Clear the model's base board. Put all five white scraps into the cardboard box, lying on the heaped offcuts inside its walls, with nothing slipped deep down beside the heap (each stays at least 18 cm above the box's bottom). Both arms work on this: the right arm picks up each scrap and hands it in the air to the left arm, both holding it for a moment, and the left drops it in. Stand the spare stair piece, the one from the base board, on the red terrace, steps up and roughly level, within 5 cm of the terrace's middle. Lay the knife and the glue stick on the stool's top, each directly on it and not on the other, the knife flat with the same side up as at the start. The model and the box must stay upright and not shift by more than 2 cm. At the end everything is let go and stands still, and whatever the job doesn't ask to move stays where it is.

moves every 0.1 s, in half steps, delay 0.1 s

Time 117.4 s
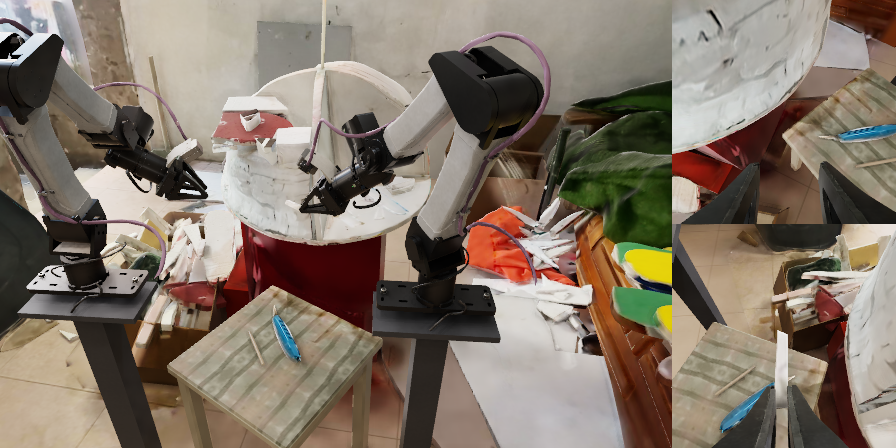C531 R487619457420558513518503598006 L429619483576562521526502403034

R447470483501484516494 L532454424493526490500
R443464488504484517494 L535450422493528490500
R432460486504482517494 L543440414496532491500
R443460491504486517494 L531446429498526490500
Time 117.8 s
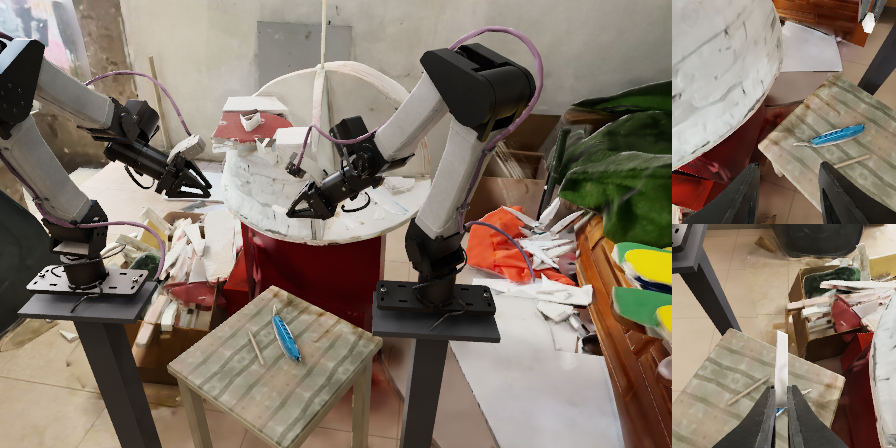C531 R480619454417556506511505599006 L434613473579561511513501401034

R449460497506490515494 L532456434496522491500
R456466499504492512494 L533468438494520492500
R458468500504494512494 L538470439494520492500
R463470504504496509494 L531470449493516493500
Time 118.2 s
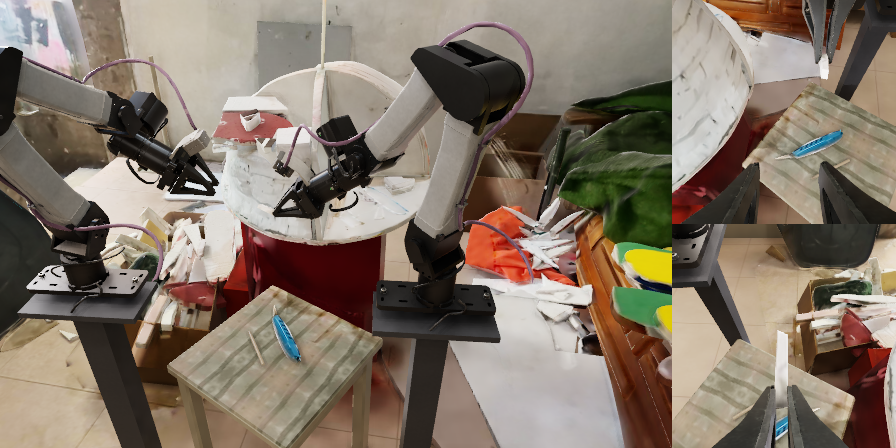C531 R475618454415553503507505600006 L440608465581559502501502400034

R468472503504496509494 L525474458493512493500
R472472505506496508494 L517476469494508495500
R473474507506498508494 L517480476497504495500
R476474507505498507494 L516484481497502495500
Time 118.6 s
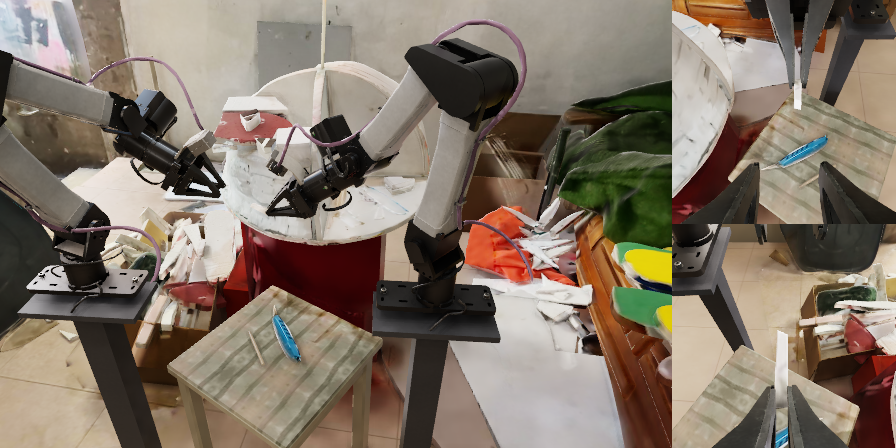C531 R472617453415552502506505600006 L443607461581558496496499400034

R476476507505498507494 L517490486
R477474506505498507494 L515496490
R476476504506498505494 L515500490500500497500
R478476503506498505494 L512504489
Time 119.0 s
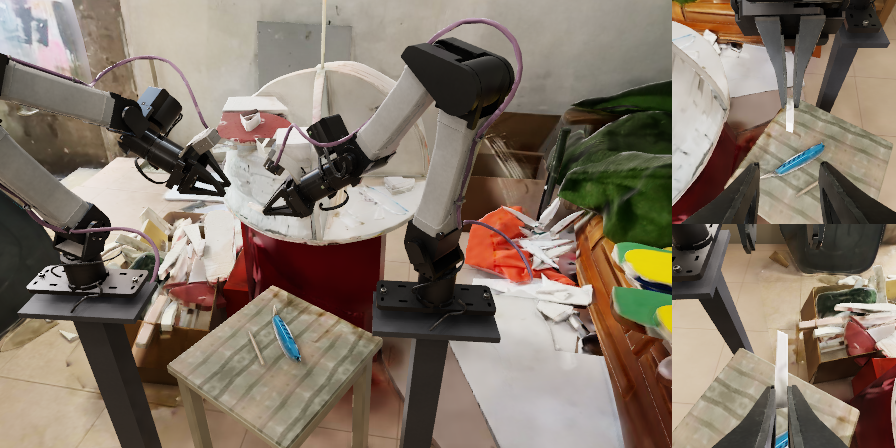C531 R471617454415552502506505600006 L447605460582557496495500400034

R482476505505498507494 L505506489
R485476506505498507494 L500506490
R485478506505498507494 L496506491
R485478506505498507494 L496506488
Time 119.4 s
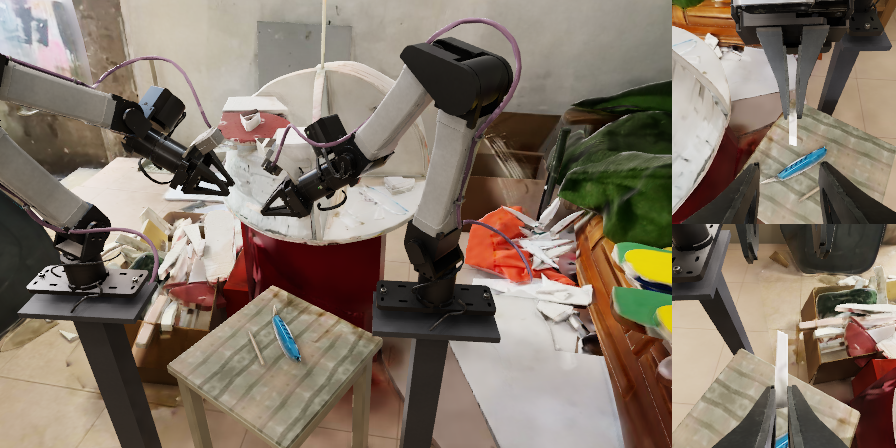C531 R470617454415552502506505600006 L448605460583556496495501400034

R485476506505498507494 L496506488
R488478504505498507494 L496506488
R493486500 L496504491
R496494498 L498500494
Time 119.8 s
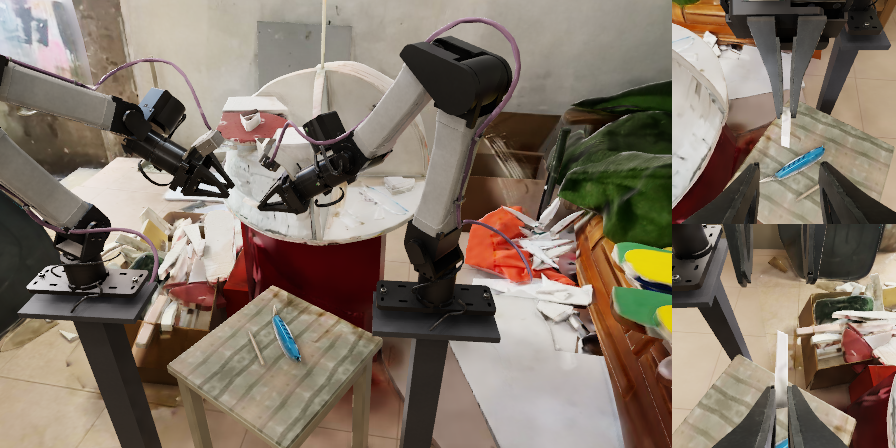C531 R468615455413550503505503600006 L448606459582556496495500400034

R498496497 L498500497
R500496497
hold
hold
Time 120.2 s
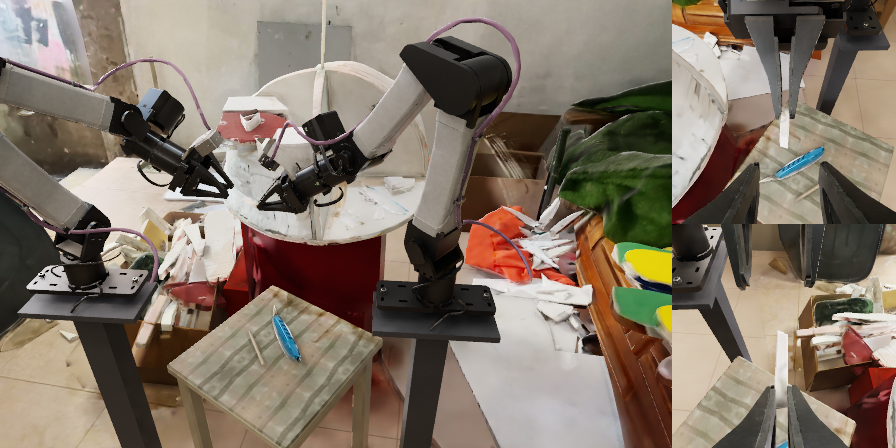C531 R468615455413550503505503600006 L447606459583556496495500400034

L507506500497502500500
L516512501
L523518501496504501500
L525518504
L521510510
L520508511
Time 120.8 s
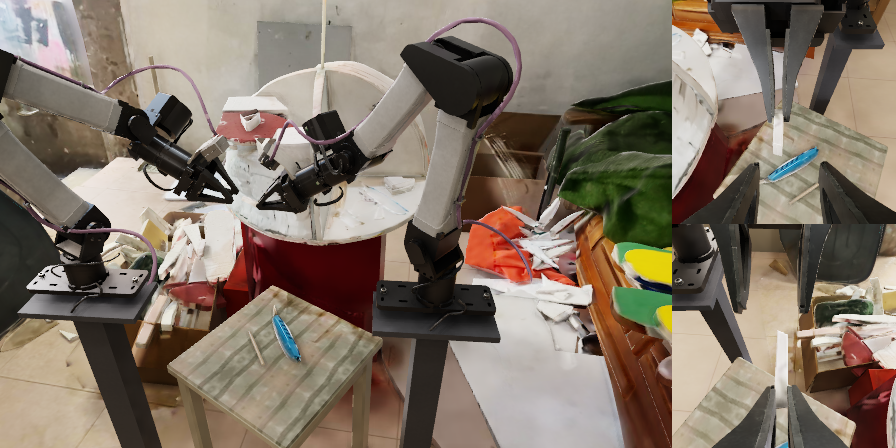C531 R468614454413549503505503600006 L450609458582557492492496400034

L517508510
L519510509
L519510509
L519510509
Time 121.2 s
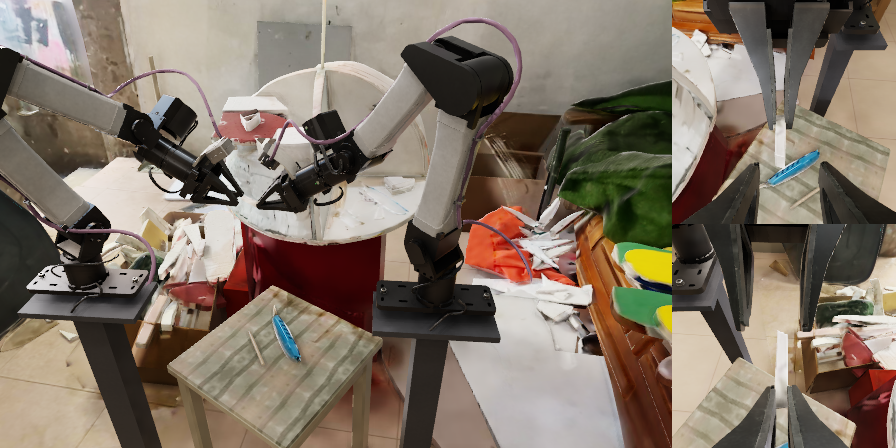C531 R468614454413549502505503600006 L453610458582557492492497400034

L516508509
L511506509
L507502510
L506502508
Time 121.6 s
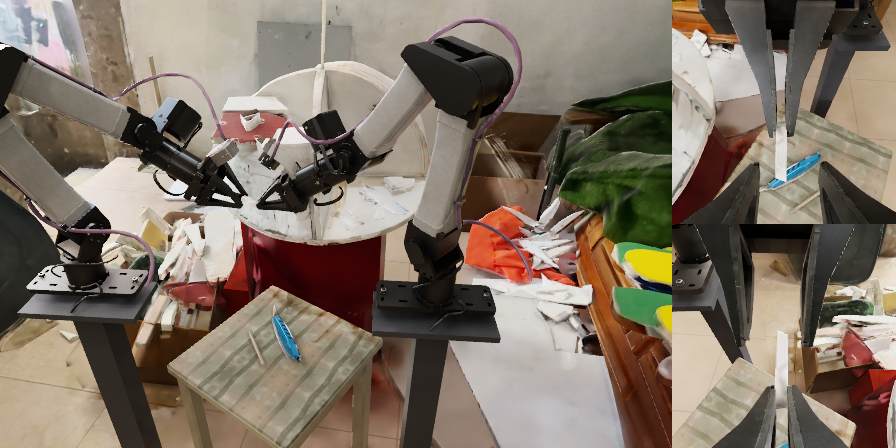C531 R468614454413549502505503600006 L454611458582557492493497400034

L505502507
L505502507
L503502505
L502502503
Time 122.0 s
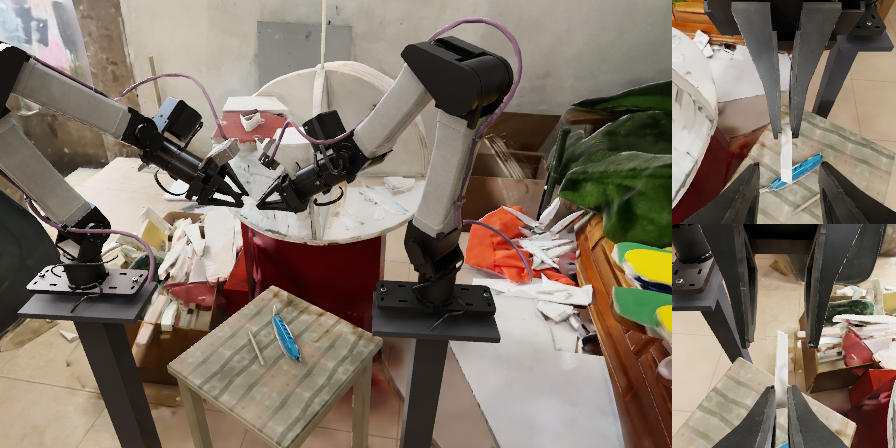C531 R468615454413549502505503600006 L454611459582557493493497400034

hold
hold
hold
L500500500500500500467
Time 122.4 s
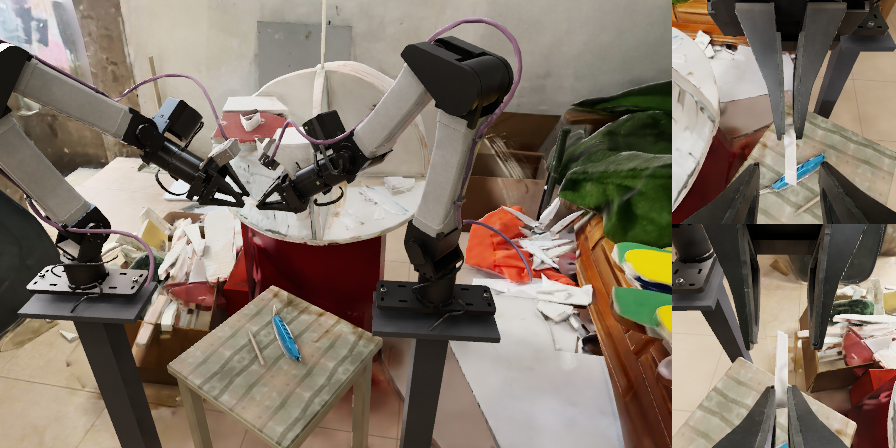C531 R468615454413549502505503600006 L455611459582556493493498400034

L500500500500500500467
L500500500500500500488
hold
hold
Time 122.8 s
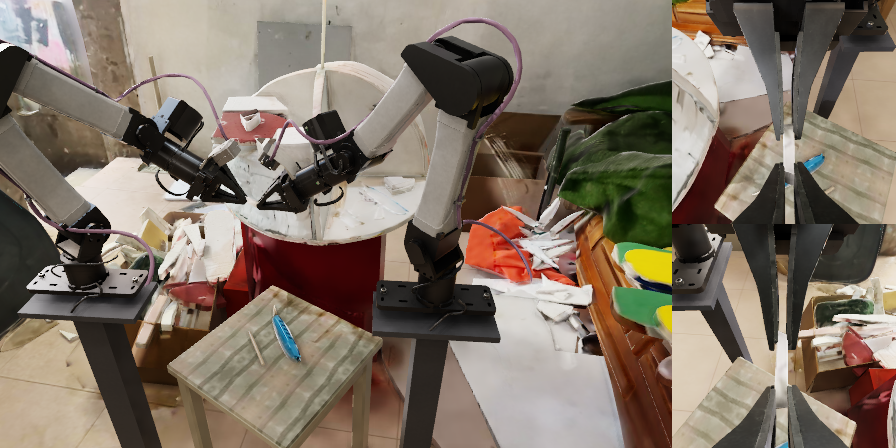C531 R468615454413549502505503600006 L455611459582556493493498400005

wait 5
R500502500500500500518
R500502500500500500518
R500502500500500500514
hold
hold
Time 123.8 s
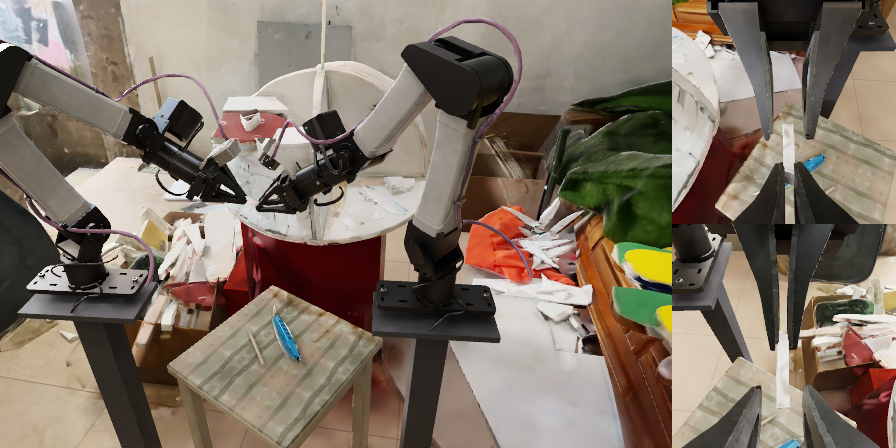C531 R468615454413549502505503600023 L455611459582557494493498400005

hold
R509496499 L484490501
R519490499 L471482503
R529482497 L448484517498494501496
R537480496 L436484530500488500496
R533488494 L446484528500492497496
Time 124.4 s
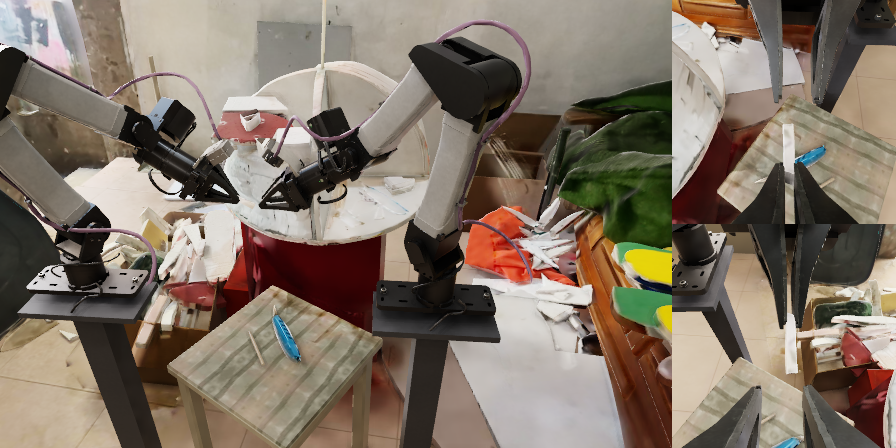C531 R471611455412548504505502600023 L447612463581559499501496400005

R537498494497500495500 L456498531500490497496
R542502497496504491500 L463508538503486498496
R550502502496506491500 L461522552502480499496
R538502498497504492500 L470520538502486499496
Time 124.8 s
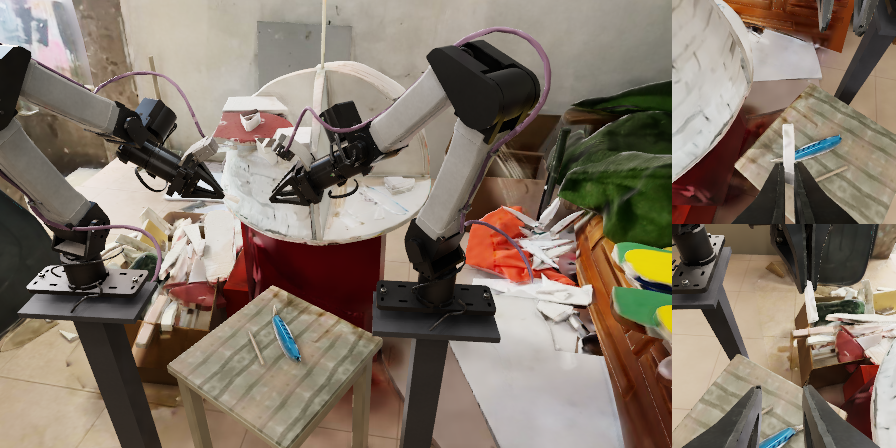C531 R477609455413549506508502600023 L440614470580560508512496401005

R539512504496508491500 L471528539502484499496
R543520509495512489500 L470532548504480499496
R551520518495518489500 L462542561504474502496
R539516514497514492500 L473530548504480502496
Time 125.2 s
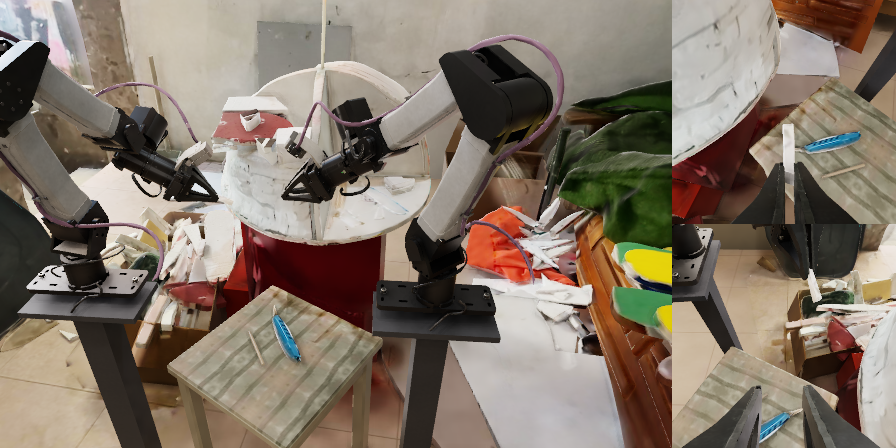C531 R483609457415551511514502599023 L434621477578561515523495403005

R534518518498514490500 L472528554504478502496
R535522522498516490500 L468530559506474501496
R542524529498522487500 L458544569502466503496
R533520523499518488500 L468532552502474503496
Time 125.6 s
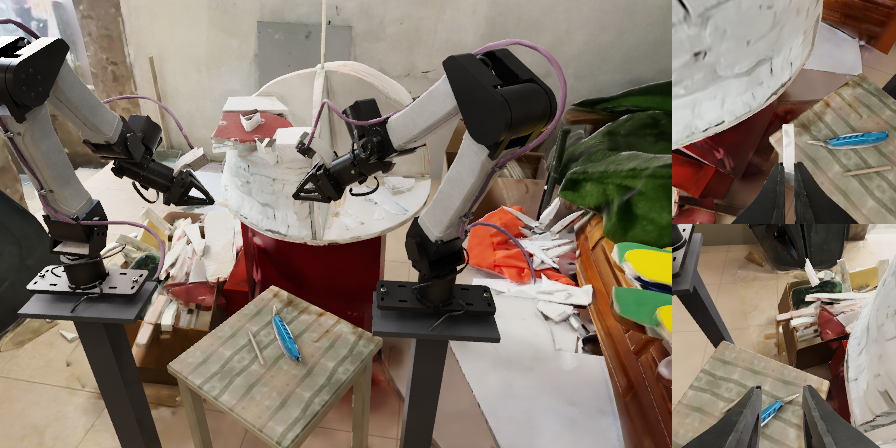C531 R488611459417553516521503598023 L429628485574562525536495407005

R533520526499518488500 L470528558504474502496
R535522529499520488500 L465528566507472503496
R542526536498524487500 L457542574502466503496
R533524526496518488500 L465530558502474503496
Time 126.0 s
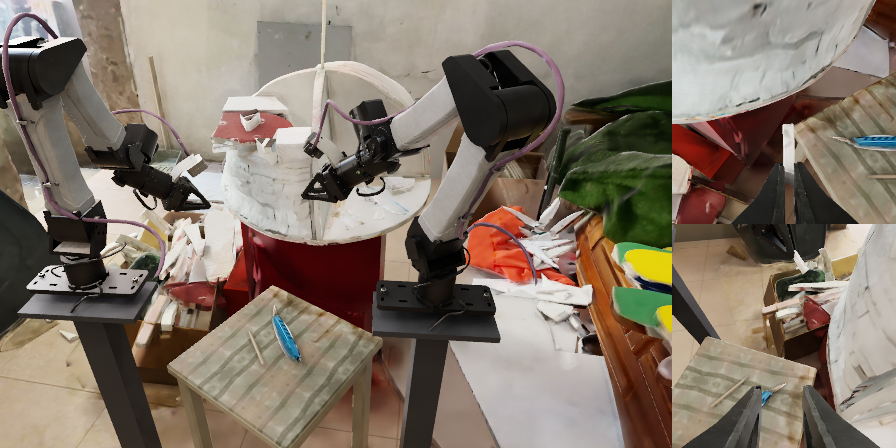C531 R492612462420556524530502595023 L424634492569564534548495412005

R532524529496520488507 L465526561505474504496
R535526532495520486507 L463526570507470503496
R540528540495524486500 L456536580505466504496
R533524533495520489500 L465524568507472503496
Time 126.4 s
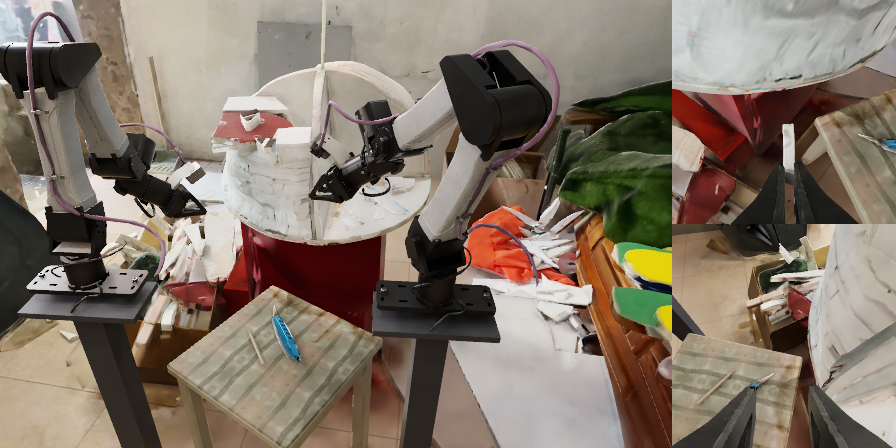C531 R496614466425559530538501593029 L418642498562567541560493420005

R531520534496520488500 L465516578510472503496
R532518539496522488500 L461518584511470502496
R536518548496524488500 L454532591507464503496
R528510544498520490500 L462524571507472503496
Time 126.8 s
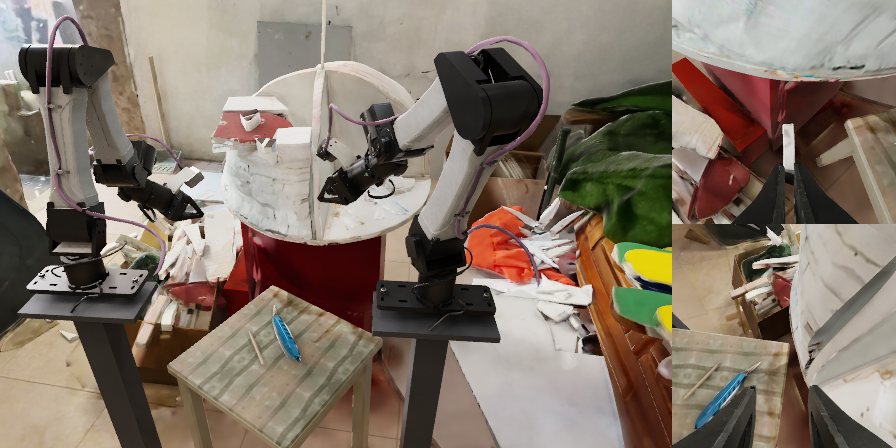C531 R500618468431564534545502589029 L413649507555568549570495429005

R527504549499522491500 L462522571507470503496
R528502554499522491500 L461524576507468503496
R534508559498526490500 L453536586505464504496
R527506549499522491500 L462526568505470504496
